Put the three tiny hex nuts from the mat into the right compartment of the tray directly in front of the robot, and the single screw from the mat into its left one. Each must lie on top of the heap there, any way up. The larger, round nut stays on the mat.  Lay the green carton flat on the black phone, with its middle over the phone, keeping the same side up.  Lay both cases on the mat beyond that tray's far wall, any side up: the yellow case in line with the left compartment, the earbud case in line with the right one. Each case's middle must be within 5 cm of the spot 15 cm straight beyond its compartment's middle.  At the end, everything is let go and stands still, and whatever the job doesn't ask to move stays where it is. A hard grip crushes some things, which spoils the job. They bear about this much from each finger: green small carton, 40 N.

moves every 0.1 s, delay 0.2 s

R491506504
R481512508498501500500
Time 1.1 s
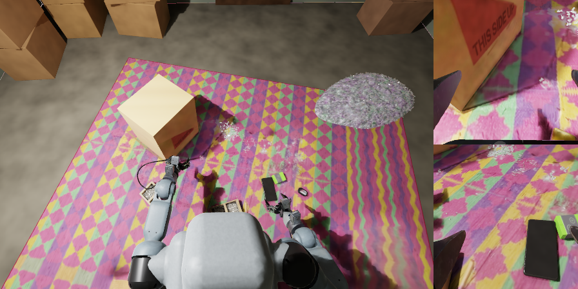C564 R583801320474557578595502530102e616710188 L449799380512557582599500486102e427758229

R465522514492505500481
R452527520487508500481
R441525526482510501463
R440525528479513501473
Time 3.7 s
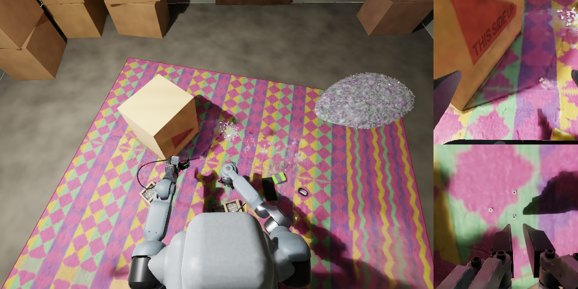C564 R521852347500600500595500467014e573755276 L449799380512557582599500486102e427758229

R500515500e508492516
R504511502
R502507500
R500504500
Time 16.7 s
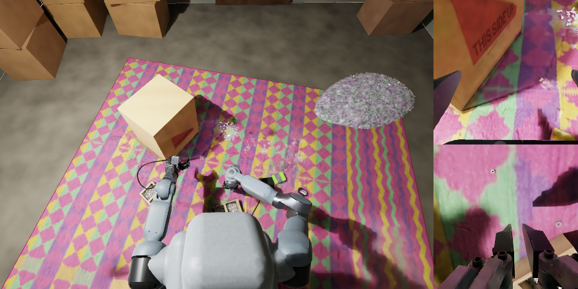C564 R524847347499600500595501468013e591741290 L449799380512557582599500486102e427758229

R502515521
R503509509
R503502504
R501499503
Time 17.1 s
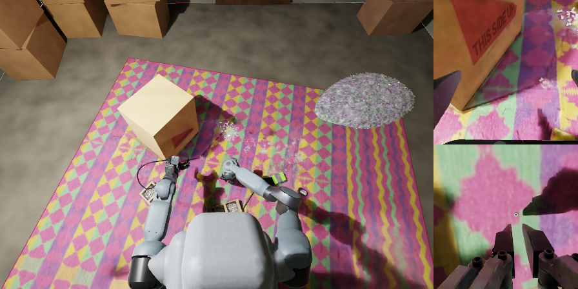C564 R524852353500600500594500467013e584741295 L449799380512557582599500486102e427758229

R500498503
R500498503
R500498502
R500498502
R500499502
R500499502
R500498502
R500498502
R500499502
R500499502
R500503502
R499509502
R500512501
R501512500
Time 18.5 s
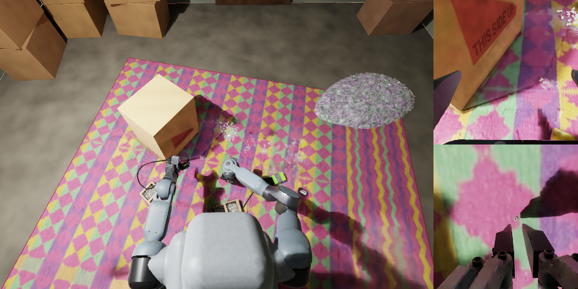C564 R523854354500600500594501467013e582741295 L449799380512557582599500486102e427758229

R502509499
R502507499
R501504500e499495506
R501503500e500494507
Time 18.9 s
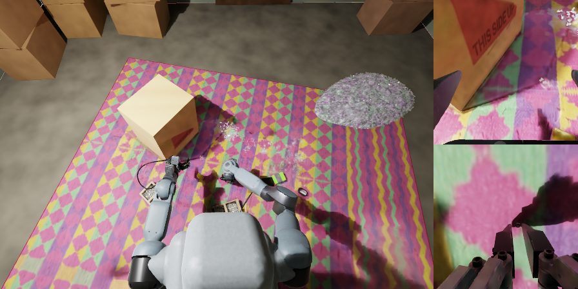C564 R524857354500600500594500467013e581741296 L449799380512557582599500486102e427758229

R502501501500499499493
R503501501500500499493
R502500501
hold
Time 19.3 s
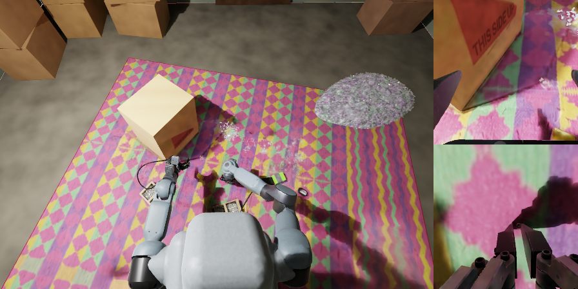C564 R524858354500600500595500467004e581740297 L449799380512557582599500486102e427758229

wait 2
R501489500
R501479499
R500473498
R499473495
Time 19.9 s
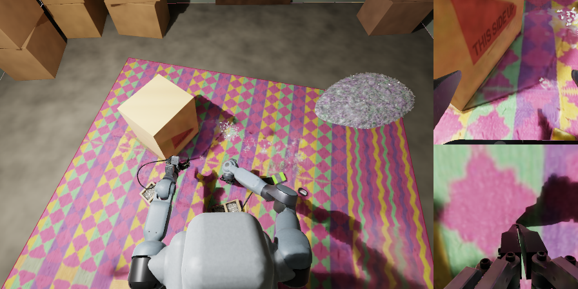C564 R525853352501600499594499467004e583739297 L449799380512557582599500486102e427758229

R499484497
R498494500
hold
hold
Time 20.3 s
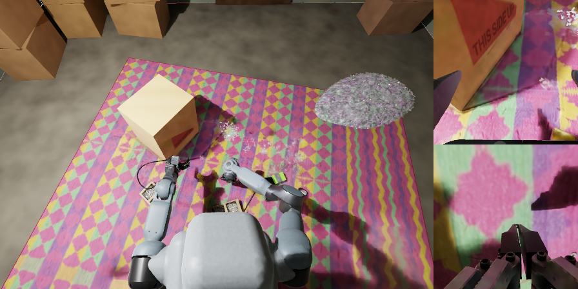C564 R524848351500600500595500467004e588738296 L449799380512557582599500486102e427758229

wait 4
R502496488
R504491477
R506491454
R507491439
R508496428
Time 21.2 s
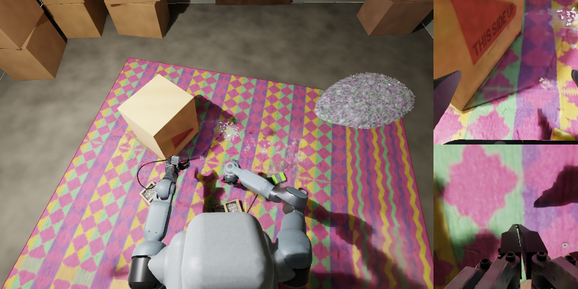C564 R527844340501600501594499466004e596738289 L449799380512557582599500486102e427758229

R507499426
R506509436
R505518447e513507471
R503522469e503508480
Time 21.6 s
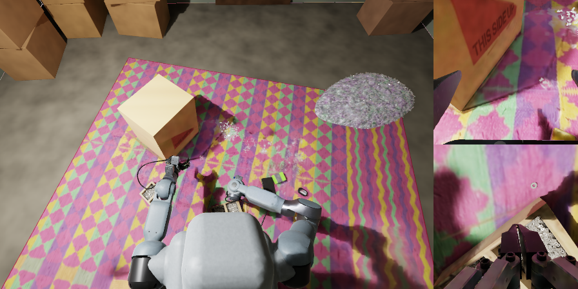C564 R530845317501600501594500467004e605739280 L449799380512557582599500486102e427758229

R502523483
R501514496
R501506496
R499501498
